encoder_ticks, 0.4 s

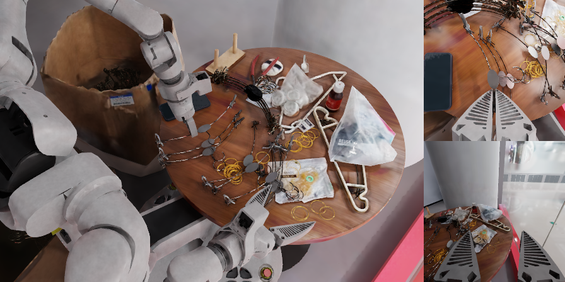R joints -163 -33 19 -164 34 -15 -28, 369 -265 212, 93 -1 -36, 0 -100 2, 119. L joints -24 54 131 -119 -141 34 41, 422 141 62, 13 -15 -98, -33 -94 10, 3. Camera -78 -486 1104, 40 44 -80, 73 -68 0
198,1673,2269,180,2436,1880,1729,119,1772,2664,3537,691,443,2433,2515,3

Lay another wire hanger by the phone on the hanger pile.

198,1673,2269,180,2436,1880,1729,119,1741,2672,3534,680,418,2454,2529,0
